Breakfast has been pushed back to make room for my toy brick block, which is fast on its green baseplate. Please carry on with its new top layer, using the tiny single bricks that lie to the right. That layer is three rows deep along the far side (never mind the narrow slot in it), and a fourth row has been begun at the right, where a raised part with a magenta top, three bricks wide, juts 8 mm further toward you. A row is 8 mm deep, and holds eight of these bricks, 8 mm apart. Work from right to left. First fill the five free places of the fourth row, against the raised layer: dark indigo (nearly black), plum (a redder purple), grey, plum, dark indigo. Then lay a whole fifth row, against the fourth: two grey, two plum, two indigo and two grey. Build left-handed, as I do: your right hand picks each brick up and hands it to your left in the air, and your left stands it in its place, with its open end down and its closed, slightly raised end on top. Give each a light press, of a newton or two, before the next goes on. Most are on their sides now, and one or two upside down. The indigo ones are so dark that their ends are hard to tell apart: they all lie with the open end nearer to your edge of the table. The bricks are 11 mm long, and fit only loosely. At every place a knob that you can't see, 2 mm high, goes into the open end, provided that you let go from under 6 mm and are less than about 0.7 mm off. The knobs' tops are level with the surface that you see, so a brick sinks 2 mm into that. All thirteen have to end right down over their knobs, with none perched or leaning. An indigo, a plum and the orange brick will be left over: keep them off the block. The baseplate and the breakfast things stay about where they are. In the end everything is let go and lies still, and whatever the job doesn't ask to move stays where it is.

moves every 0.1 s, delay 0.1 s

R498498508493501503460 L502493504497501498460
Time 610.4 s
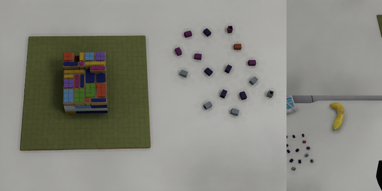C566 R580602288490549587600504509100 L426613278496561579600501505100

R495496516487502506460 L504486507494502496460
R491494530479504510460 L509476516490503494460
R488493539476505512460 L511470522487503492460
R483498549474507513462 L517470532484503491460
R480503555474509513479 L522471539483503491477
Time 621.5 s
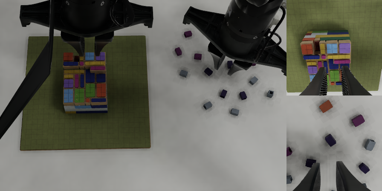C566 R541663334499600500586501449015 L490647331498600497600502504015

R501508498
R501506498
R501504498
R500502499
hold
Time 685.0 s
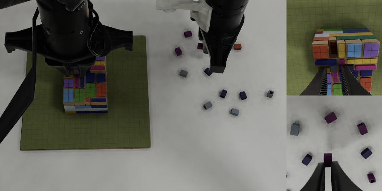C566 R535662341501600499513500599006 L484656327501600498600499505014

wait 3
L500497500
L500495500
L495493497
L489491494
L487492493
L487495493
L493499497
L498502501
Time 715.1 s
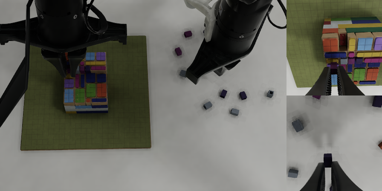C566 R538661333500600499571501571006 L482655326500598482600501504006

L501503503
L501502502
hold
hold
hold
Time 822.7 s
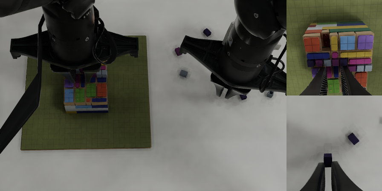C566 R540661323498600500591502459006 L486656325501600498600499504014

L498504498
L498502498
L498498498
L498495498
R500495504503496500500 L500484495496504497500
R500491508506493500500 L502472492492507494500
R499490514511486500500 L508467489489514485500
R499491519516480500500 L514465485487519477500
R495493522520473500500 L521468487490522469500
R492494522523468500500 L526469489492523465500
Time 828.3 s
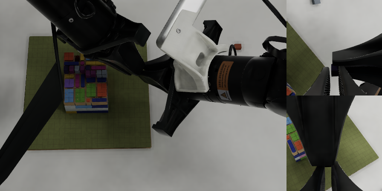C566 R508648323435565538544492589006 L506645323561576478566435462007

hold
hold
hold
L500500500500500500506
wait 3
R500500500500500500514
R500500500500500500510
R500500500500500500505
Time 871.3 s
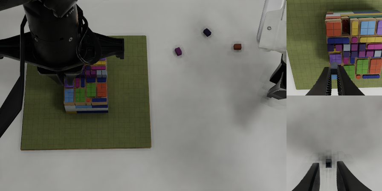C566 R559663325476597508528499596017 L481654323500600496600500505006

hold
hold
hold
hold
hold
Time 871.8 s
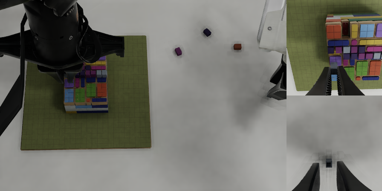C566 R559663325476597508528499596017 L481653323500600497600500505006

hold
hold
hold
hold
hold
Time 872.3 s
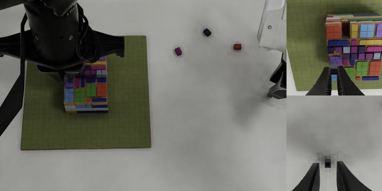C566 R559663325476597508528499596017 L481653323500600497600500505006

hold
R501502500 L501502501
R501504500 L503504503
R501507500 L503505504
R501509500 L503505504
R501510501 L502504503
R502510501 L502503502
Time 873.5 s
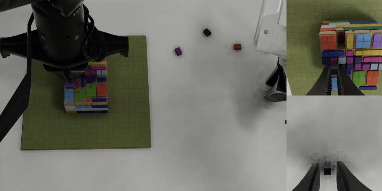C566 R559667325475597507527500596017 L483656325500600497600500505006

R502503497
R502503497
R502503498
R502502498
hold
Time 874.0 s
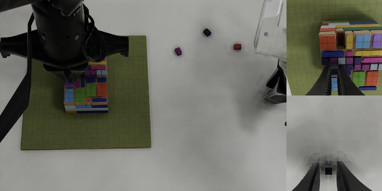C566 R559667325475597507528500596017 L483656325500600497600500505006

hold
hold
hold
hold
R500500500500500500489 L500500500500500500514
R500500500500500500489 L500500500500500500508
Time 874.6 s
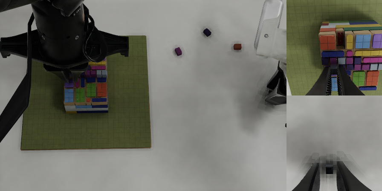C566 R559668325476597507528500596013 L483656325500600497600500505008

hold
hold
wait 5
R500498500 L500497500
R500496500 L500495500
R500490500 L494493497
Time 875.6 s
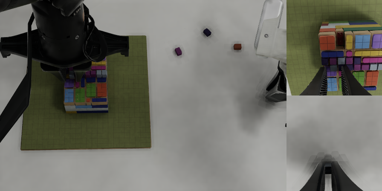C566 R559668325476597507528500596006 L483656325500600497600500505014

R500485501 L488491494
R500480501 L485492492
R499478501 L484494491
R499480502 L489499494
R499484502 L494502498
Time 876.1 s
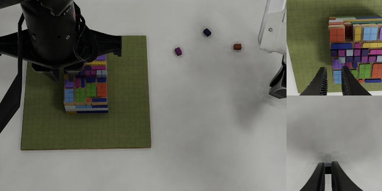C566 R560663325476597507528500596006 L480654324500600497600500505014

R499489502 L498503500
R499492502 L498504501
R499494502 L499504500
R499494503 L499504500
R499495502 L498503500
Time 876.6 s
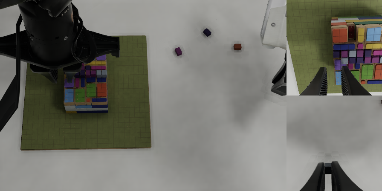C566 R560660325476597507529500596006 L480655324500600498600500505014

R499497501 L498502500
L498501500
L498501500
L499501500
L499501499
hold
R500500501500500500505
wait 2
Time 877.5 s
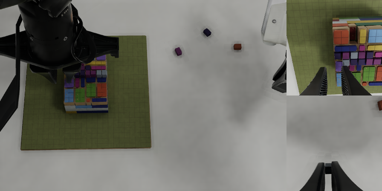C566 R560659325476597508528500596006 L480655324500600497600500505014

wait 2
L500502500
L500504500
L501504500
L500504500
L500504500
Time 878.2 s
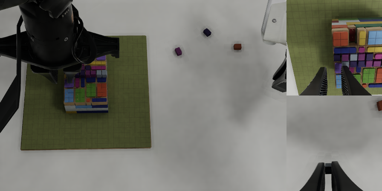C566 R560659325476597508528500596006 L480656324500600498600500505014

L500505500
L500506499
L499506499
L499505499
L499505499
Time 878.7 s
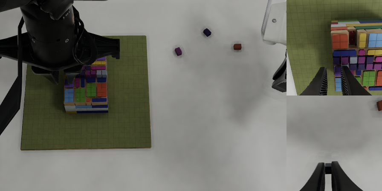C566 R560659325476597508528500596006 L480657325500600498600500504014

L499505499
L499505499
R498496499500502501500 L500502499
R496491498499504502500 L499500499
R491486497498509505500 L499497499
R487481496498512506500 L499493499
R482479496497516508500 L497484507505499499500
R478477494496518510500 L494476514510498498500
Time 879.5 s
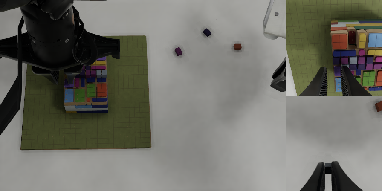C566 R558656324473596507537503593006 L480657325500600498600500504014

R475476492495521512500 L491468525518496495500
R473475491494523513500 L491463534525495492500
R471474488492524515500 L492458538531495489500
R470474485490525516500 L493454538533496487500
R469473482488526518500 L498448533535499483500
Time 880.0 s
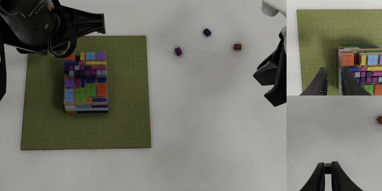C566 R548646322461592510560517578006 L476648334507597524599491507014

R468472481486526519500 L502443528536501480500
R467471479484526520500 L511437515536506476500
R466470478483526520500 L517433505535509473500
R466468476482525521500 L525432486532514471500
R466467476481524521500 L530432472529518470500
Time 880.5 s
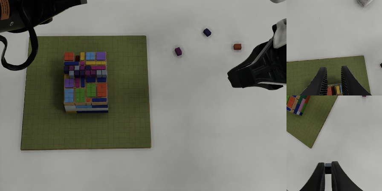C566 R536634315444582510576546547006 L478629341533570563593464491014

R468466475479523522500 L532437457524521470500
R469466474477522522500 L533443447520524471500
R471465473476520522500 L529450440515525474500
R472465473476519522500 L526455437512524475500
R474465473475517522500 L522461436509523478500
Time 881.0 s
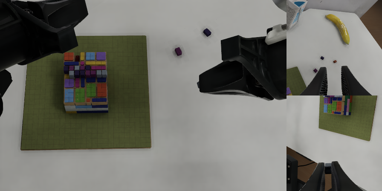C566 R524620306426567509567574506006 L490611323572532562566440454014

R476466473475515521500 L518465435507523479500
R479467473474513520500 L515468436505522481500
R481468473475511520500 L513471437504522482500
R483469474475510519500 L511474441503520484500
R485471475476508517500 L510475445503519485500
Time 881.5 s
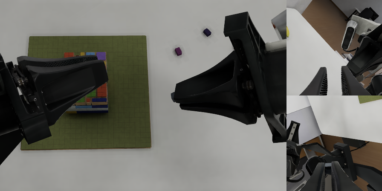C566 R515606296413548505544584467006 L497601298592507539533430436014

R487473477477506515500 L512478453502516488500
R489476479479505514500 L514480459501514490500
R490479481481504513500 L512484476501508493500
R491482483483504511500 L508487490502504495500
R491486487486503509500 L505490498501501497500
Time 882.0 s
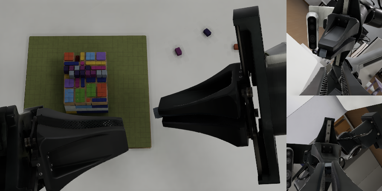C566 R510596287405532500526577441006 L502596282598496520511428431014

R491491491488503507500 L505492500
R495496497493503504500 L505491501
R498499500496503502500 L504491503
R500501501498503501500 L503491503
L503492503
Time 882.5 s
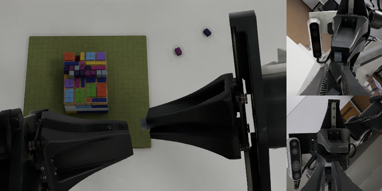C566 R507593284404526498521571432006 L503596281598495519509428431014

L503492503
R501501502 L503492503
L502493502
L501496501
hold
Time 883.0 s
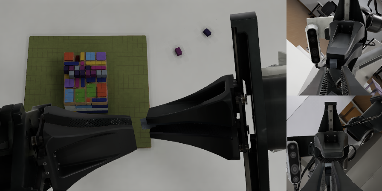C566 R508593284403526500519570431006 L504594282598493519508428431014

hold
hold
hold
L501499500501500499509
L503500501501500499509
L505499501501500499505
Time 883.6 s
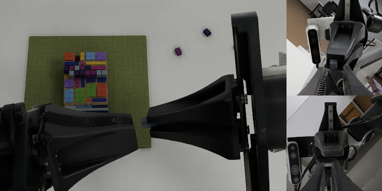C566 R508593284403526500518570431006 L504594282598494519509429430020

L506500501
L505499500
L505500500
L504499500
L504500501
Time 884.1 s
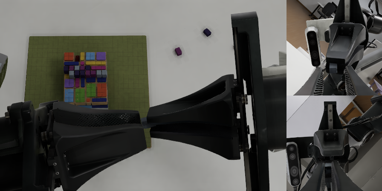C566 R508593284403526500519570431006 L506594282598493519509429430022

L502501500
L502501500
hold
hold
hold
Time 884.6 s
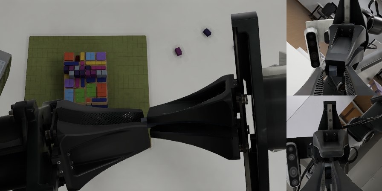C566 R508593284403526500519570431006 L507594283598493519509429430022

hold
hold
hold
hold
hold
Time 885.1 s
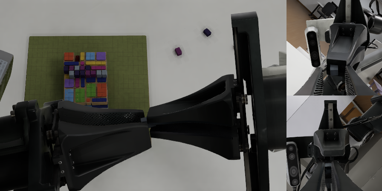C566 R508593284403526500519570431006 L507594283598493519509429430022

hold
hold
L500500500500500500483
L500500500500500500483
L500500500500500500493
hold
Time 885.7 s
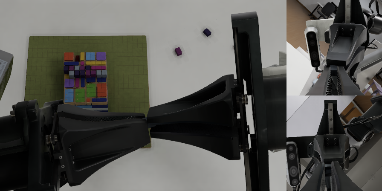C566 R508593284403526500519570431006 L507594283598493519508429430006

hold
hold
L500500500500500500506
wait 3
R500500500500500500534
R500500500500500500534
R500500500500500500522
hold
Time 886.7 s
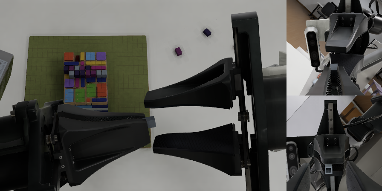C566 R508593284403526500519570431037 L507594283598493519508429430006

hold
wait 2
R508501504502500498500 L495504510500496503500
R516502508504501497500 L490507520500493505500
R524514512509500489500 L489513535499488509500
R529526513512498483500 L490516543499485513500
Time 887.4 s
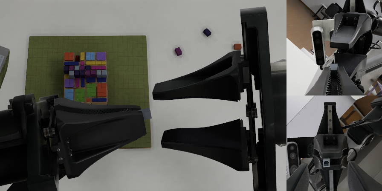C566 R510594286404528502519572433039 L506595286597495523513429431006

R534539514516495475500 L491520551499482516500
R537546516519493470500 L491525556498480518500
R543551519521489465500 L488531560496479521500
R548555522521487462500 L484535564494477522500
R555554525521484460500 L478539565492476525500
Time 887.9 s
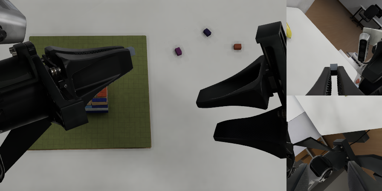C566 R525610293419558507549574454039 L502603306588516545544434439006

R559551526520482459500 L474542564490475526500
R561543530520480459500 L468548560486476529500
R561537533520478460500 L464552555483476531500
R558528535519477463500 L461556543478478532500
R555522536518477465500 L460558531474480533500
